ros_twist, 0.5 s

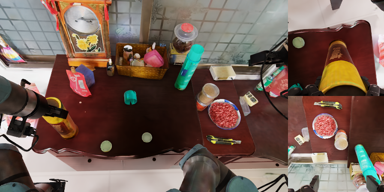R 372 -422 526, 48 -3 -88, 1 100 -3, 88. L 282 277 346, 30 -6 -95, 26 97 2, 74. Camera -10 14 959, 51 -8 -86, -3 -100 8

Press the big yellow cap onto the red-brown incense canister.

right_twist: {linear: {x: 0.000, y: 0.000, z: 0.000}, angular: {x: 0.00, y: 0.00, z: 0.00}}
right_gripper: {position: 0.088}
left_twist: {linear: {x: 0.213, y: 0.097, z: 0.002}, angular: {x: 0.01, y: 0.01, z: 0.72}}
left_gripper: {position: 0.034}
